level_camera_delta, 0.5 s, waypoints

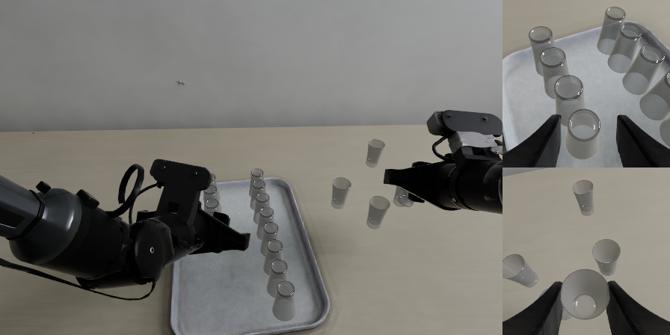R 253 352 394, -5 65 76, 99 16 -7, 32. L -70 402 367, 26 61 75, 95 -2 -31, 40. Camera 462, -1 63 78, 100 2 0

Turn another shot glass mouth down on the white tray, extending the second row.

R359452467490507560496 L488427480481478438511
